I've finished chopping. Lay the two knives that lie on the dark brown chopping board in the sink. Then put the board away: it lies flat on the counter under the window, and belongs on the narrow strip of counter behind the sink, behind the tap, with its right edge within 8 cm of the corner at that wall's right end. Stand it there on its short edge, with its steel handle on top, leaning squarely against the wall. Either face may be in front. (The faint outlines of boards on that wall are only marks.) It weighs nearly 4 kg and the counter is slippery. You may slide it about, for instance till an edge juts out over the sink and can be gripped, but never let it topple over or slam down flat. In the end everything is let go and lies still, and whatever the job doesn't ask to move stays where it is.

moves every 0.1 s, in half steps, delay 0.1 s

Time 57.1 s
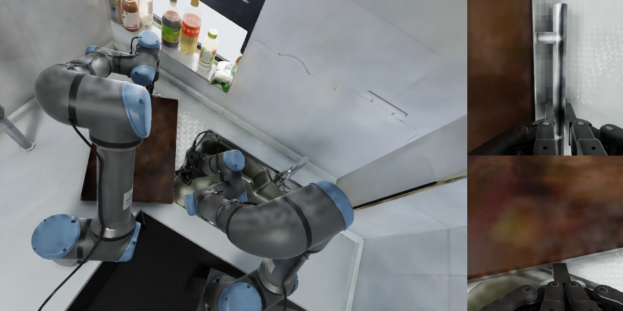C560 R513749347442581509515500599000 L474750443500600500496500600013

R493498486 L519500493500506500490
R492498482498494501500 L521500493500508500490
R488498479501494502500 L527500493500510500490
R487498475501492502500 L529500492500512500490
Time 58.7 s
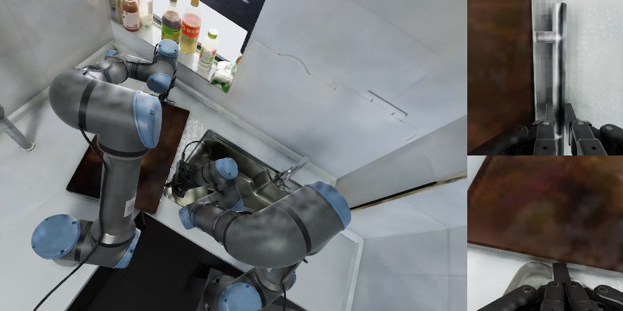C560 R504749331439579499499500600000 L492750437500600500522500598012

R481498477499492504500 L532502483499514498490
R481500477499492504500 L531502481500514500490
R485500482499494503500 L524502485500510500490
R489500487499494503500 L518502485500508500490
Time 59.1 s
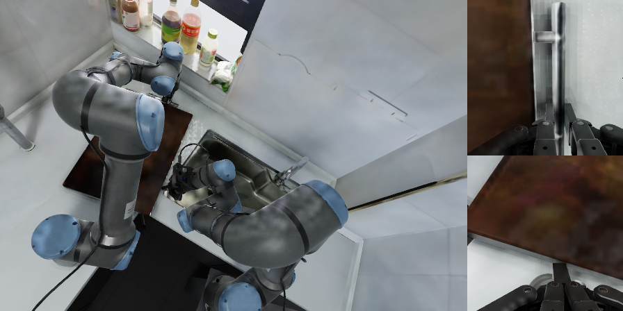C560 R501749328437577497495500600000 L497750435500600501529499596013

R495500491 L511502490
R497498497 L508502493
L504502494
L504502494
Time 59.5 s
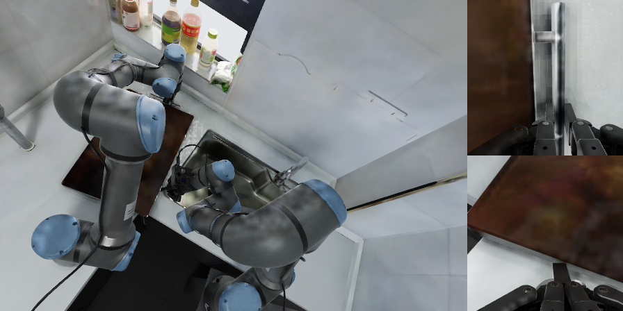C560 R500749327437577495493501600000 L498750434500600501531499595013

L504502494
L504502494
L504502494
L503502497
L503502497
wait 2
R497500497 L505502496
R494500494501498502500 L508502493500504500490
R485500488501496504500 L517502488500508500490
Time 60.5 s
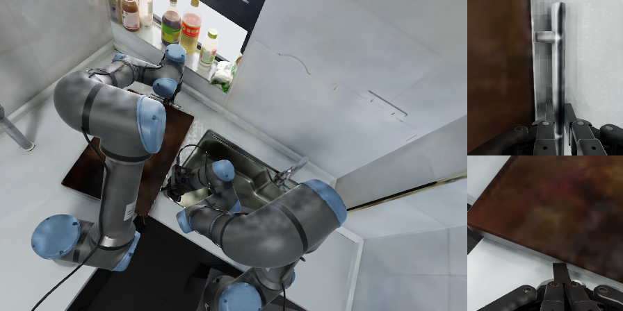C560 R500749327436577495493500600000 L499750434500600501532499595012

R481500483499492504500 L523502486498512501490
R480502479499492504500 L526502484498512501490
R481502481499492504500 L524502485500512500490
R482502485499494504500 L519502487500508500490
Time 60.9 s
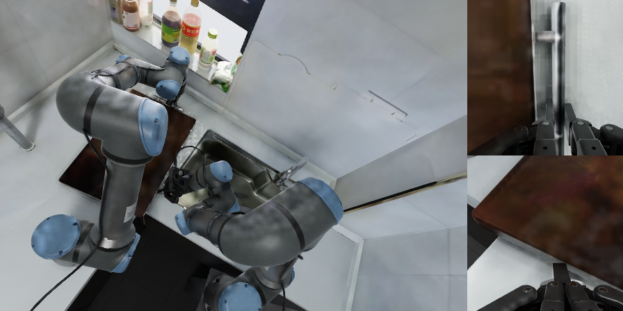C560 R497749324434575493489500599000 L503750431500600500538500592013

R485502488 L515502488499508498490
R500500500 L500500500500500500490
R500500500 L500500500
L488500508
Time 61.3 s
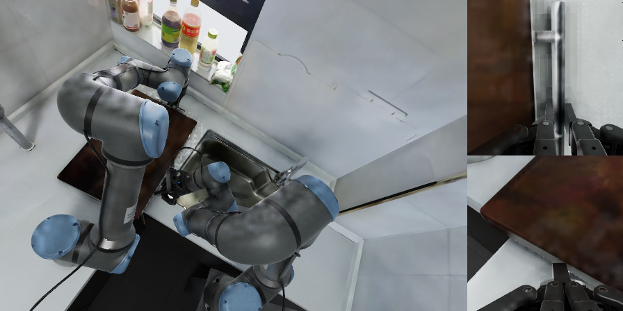C560 R495749323434574491487500599000 L504750430500600500541500591013

L488500508
L488500508
L493500505
L495500504
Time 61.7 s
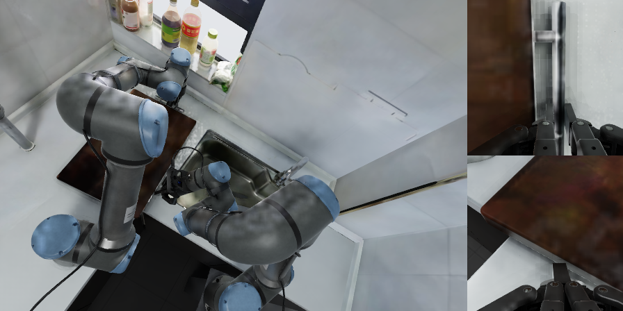C560 R495749323434574491487500599000 L503750431500600500540499592012

L495500504
L497500503
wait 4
R497502503
R495504504501502497500 L499500503
R491502505 L501500502
R489500506 L502500499500502500490
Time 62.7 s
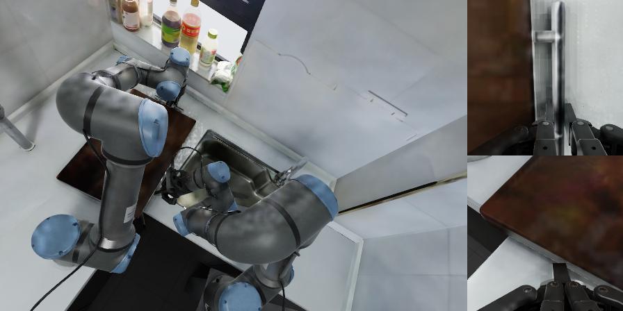C560 R495749323434575492488500599000 L502750431500600501540499592013

R491498503501498502500 L504502499
R492498501 L507502495497504499490
R492498496 L509502495
R492498496499498503500 L510502492497504499490
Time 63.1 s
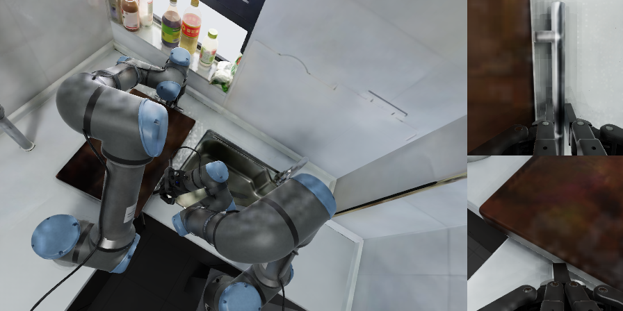C560 R493749323434575492487500599000 L503750431500600500541500591013

R492500494 L513502494500504500490
R494500494 L514502491
R494500496501498502500 L516502490500506500490
R494500496 L513502489
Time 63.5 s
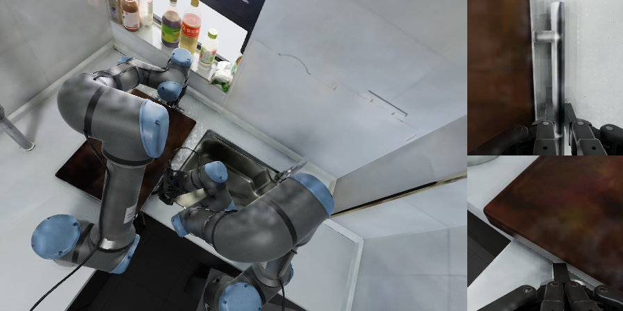C560 R492749322433574491486500599000 L504750431500600501543500590013

R492498494 L516502486497506499490
R489498493501496502500 L518502485497506499490
R486500490499496503500 L525502481497510499490
R482498489499494504500 L529502479499512498490
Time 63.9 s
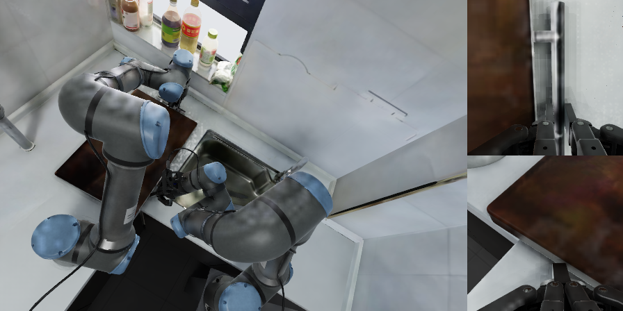C560 R491749321433573489484500599000 L506750429500600500546500589013

R477498489 L531502479499512498490
R478498491499496504500 L533502478499512498490
R500500500500500500500 L500500500500500500490
R500500500 L500500500
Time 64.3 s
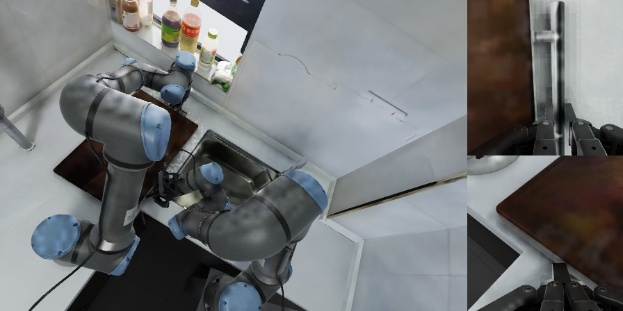C560 R488749319432572487482501598000 L510750427500600501552499585013

L471500514500494500490
R495498498 L479500512
L486500507
L495500504
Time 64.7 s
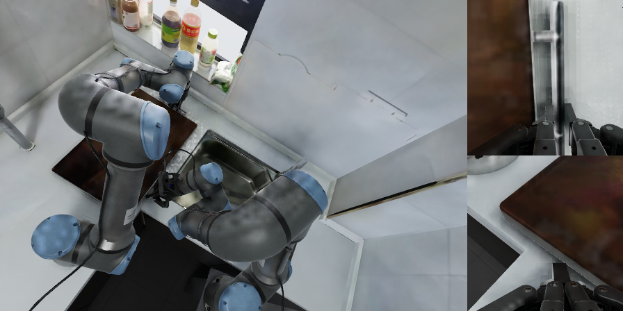C560 R488749319432572488483500598000 L505750429500600501550499587013

hold
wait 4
R503500509 L500504500
R506502517 L500506500
R505500515 L500508500
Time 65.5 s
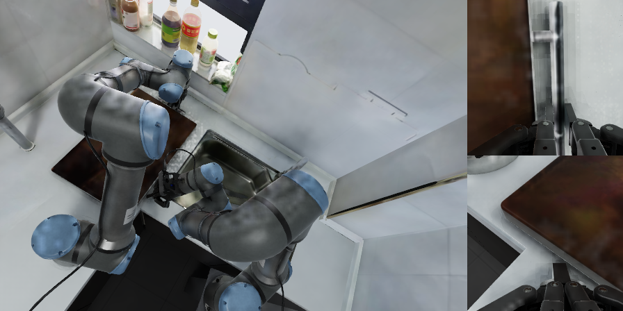C560 R488749320432572488483500598000 L505750429500600501550499587013

R502502506 L501510497
L500500500
hold
L499492498
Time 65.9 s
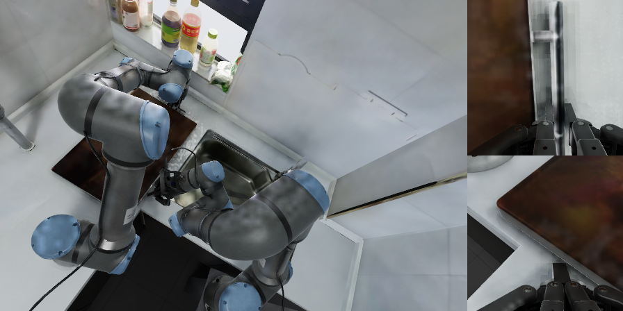C560 R489749321432572488483500598000 L505750429500600501550499587013

L501490502
L501490502
L501492502
L501494502
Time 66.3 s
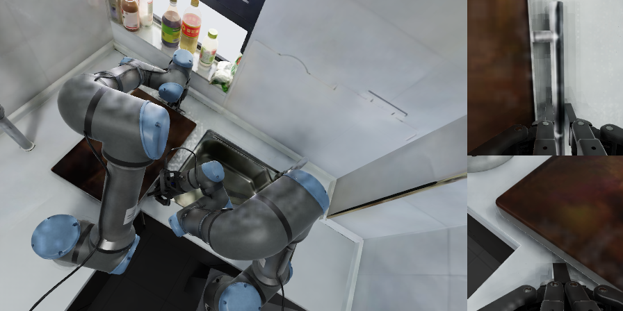C560 R489749321432572488483500598000 L505749429500600500550500587013

L501494502
L501496502
L501496502
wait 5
L501502502
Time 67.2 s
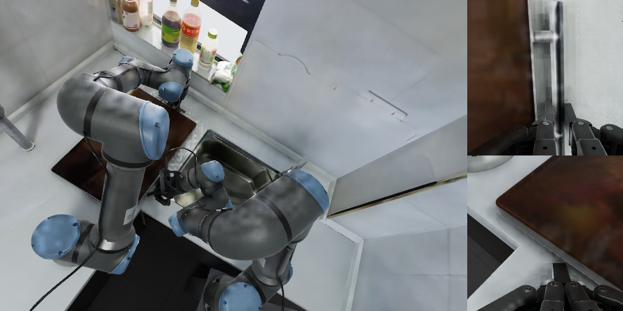C560 R489749321432572488483500598000 L505748429500600501550499587013

L501504502
L500506500
L500510500
L499512498
L499514498
L499514498
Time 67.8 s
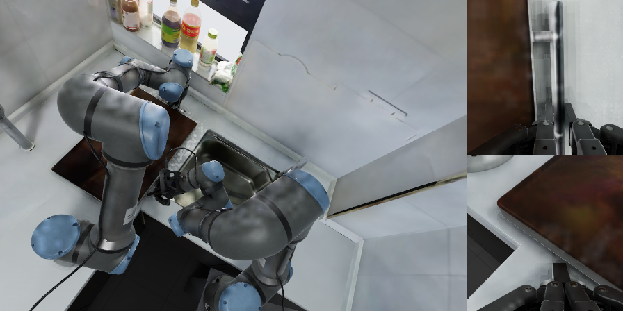C560 R489749321432572488483500598000 L505749430500600501550499587013

L499514496
L499510496
L501508496
L501508496
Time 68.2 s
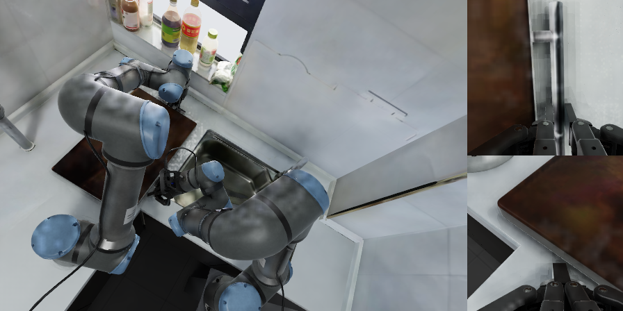C560 R489749321432572488483500598000 L505749430500600501550499587013

L501508496
L499508496
L499508496
L499508496
L501508496
L501508496
L499508496
L499508496
L499508496
L501508496
L501508502500500500514
L502506506502500499506
L502506506502500499506
L501510497
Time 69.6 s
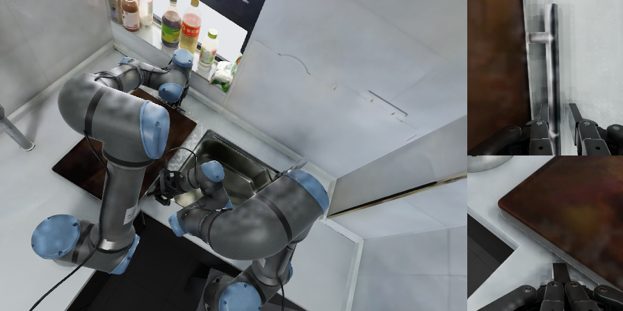C560 R489749321432572488483500598000 L506749431501600503550497587019

L500512494
L500512494
L500512494
L500512494
L500512494
L500512494
L500512494
L500512494
L500512494
L500512494
L500512494
L500512494
L500512494
L499512492494498502500
L501512491492496503500
L503514490491494503500
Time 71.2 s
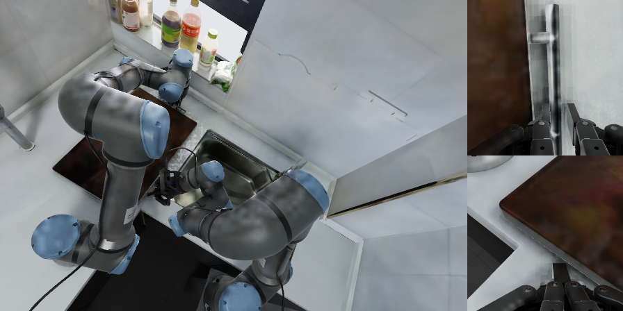C560 R489749321432572488483500598000 L506749431500600502549498587019

L502518489492494503500
L501520491494496502500
L499520492
L497518492
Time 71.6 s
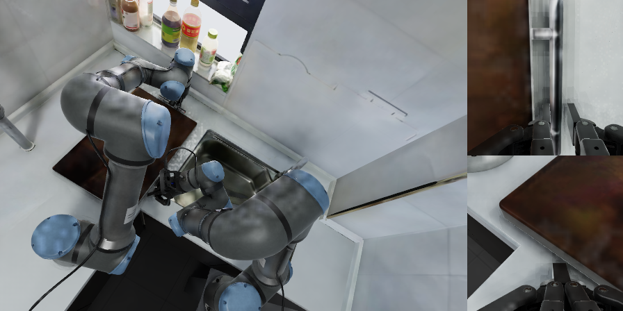C560 R489749321432572488483500598000 L506750431500600500547500588019

L497514492
L497512492
L497514492
L497514492
L497514492
L497512492
L497512492
L497510492
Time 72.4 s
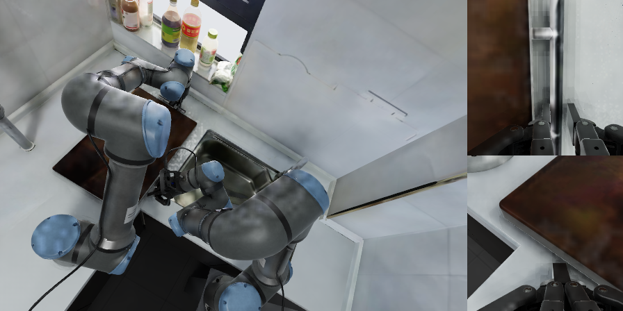C560 R489749321432572488483500598000 L506750431500600500547501588019

L498510494
L498510494
L498508494
L498506494
L498506494
L499506496
L499506496
L499506496
L499506496
L499506496
L499506496
L499506496
L499504498
hold
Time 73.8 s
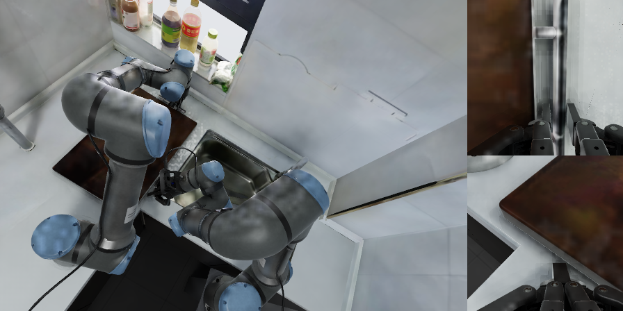C560 R489749321432572488483500598000 L506751430499600499547501588018

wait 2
R501498504 L504500499499500498500
R503498509500502500500 L507498502501502497500
R503498514 L509498501
R503498514 L507498502
R500500511 L508500499
R499500509 L508500499
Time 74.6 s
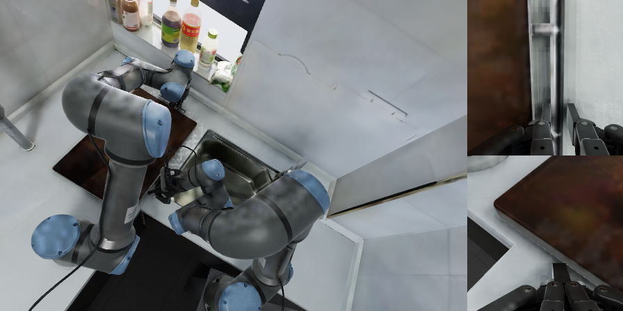C560 R489749323432572488483500599000 L507751430500600499547500588018

R494500502 L509500497
R492500496 L513498494500504500500
R486500490 L517498488500508500500
R483500487501498502500 L523498481500510500500
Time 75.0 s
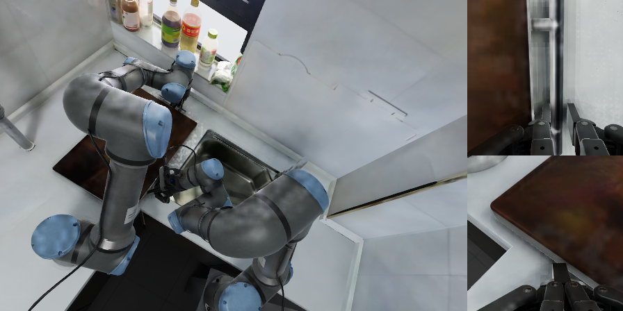C560 R488749323432572489484500599000 L509751430500600499549500587018

R478500486499496503500 L526498478500512500500
R478498486499496504500 L526496478502512499500
R476498487 L526496478501512497500
R476498487 L526496476501512497500
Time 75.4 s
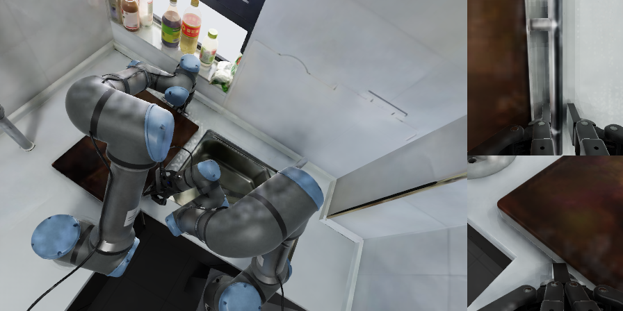C560 R484749321431571487482500598000 L513751426500600500555500584018

R478500486 L528496477499512498500
R479500488499500503500 L528496476500512500500
R478500491 L526496478500512500500
R478500493 L524496477500512500500
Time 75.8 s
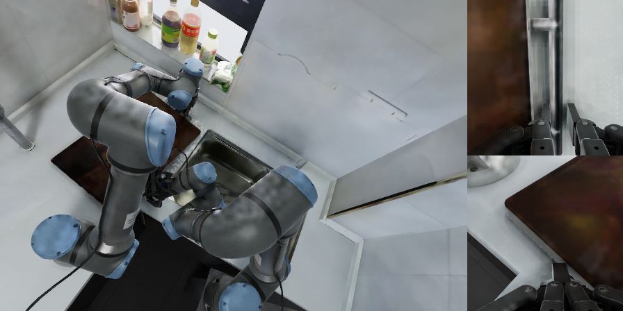C560 R480749318430570487482501598000 L517751422500600500561500580019

R479498495 L521496480500510500500
R482498496 L519498481500510500500
R482498496 L517498483500510500500
R482498496 L517498483499510498500
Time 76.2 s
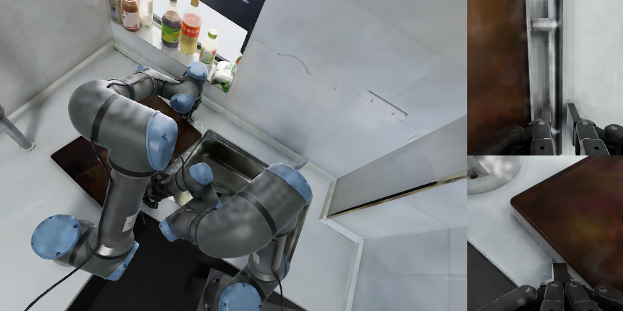C560 R477749317430570486482501598000 L520751419500600500565500576019

R482498498 L517496483499508498500
R484498497501500502500 L517496483501508497500
R483498500 L517496483502508499500
R483498500 L517496483500508500500
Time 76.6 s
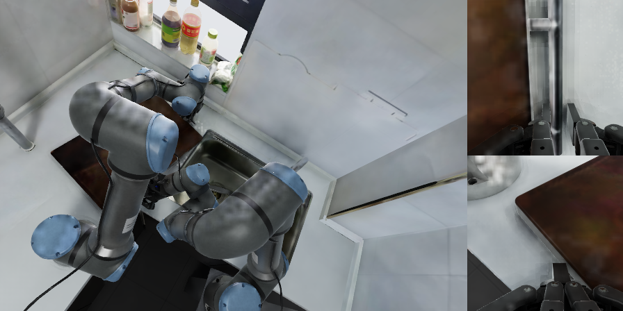C560 R474749316430570487482500598000 L522751416500600500569500572019

R481498500 L519496483500510500500
R481500500501500502500 L521496482500510500500
R479500501 L521496482502512499500
R482498502 L521498482499510498500
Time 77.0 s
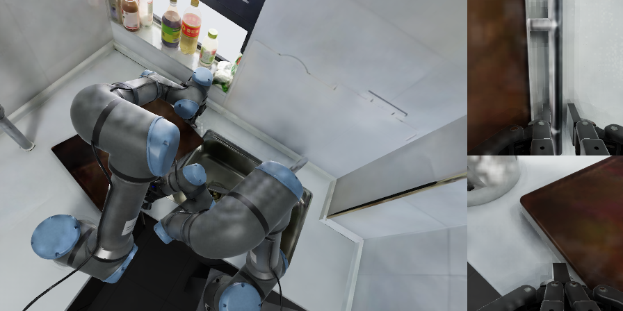C560 R471749316429570487482500598000 L525751413500600500573500568019

R482498504 L520498485499510498500
R483498506501502502500 L520496485499510498500
R483500506 L520496485500510500500
R483498506 L520496485500510500500
